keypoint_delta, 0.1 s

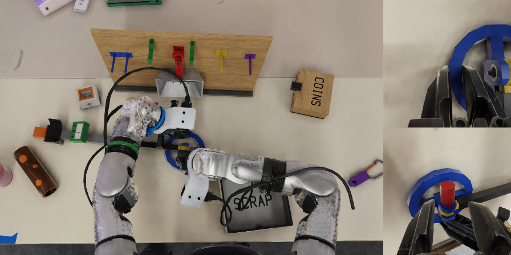R -12 906 196, -33 92 23, -93 -36 11, 34. L -13 944 274, 60 80 -6, -12 1 -99, 12. Camera 959, 0 96 29, 100 0 0

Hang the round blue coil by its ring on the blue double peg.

R500500500504502499496499500 L500500500501500512498500488
